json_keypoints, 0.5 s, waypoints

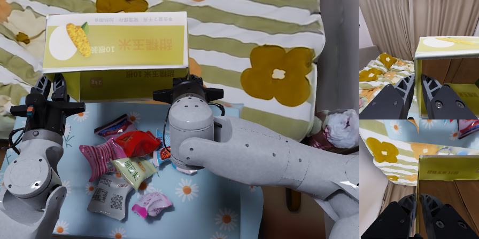R 511 0 315, 76 7 -65, -8 100 0, 8. L 474 294 356, 97 12 -20, 12 -99 -1, 9. Camera 144 -7 1037, 34 2 -94, 7 -100 0
{"right": {"points": [420.0, -8.1, 392.7, 512.2, -14.1, 314.8, 509.8, 13.8, 314.9]}, "left": {"points": [357.3, 279.1, 379.7, 475.7, 279.5, 355.7, 472.2, 308.1, 355.9]}}

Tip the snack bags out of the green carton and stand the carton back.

{"right": {"points": [428.3, 12.1, 406.0, 514.4, 5.4, 322.1, 513.7, 25.4, 322.2]}, "left": {"points": [376.3, 304.2, 398.1, 492.4, 305.1, 366.4, 490.6, 325.1, 366.6]}}
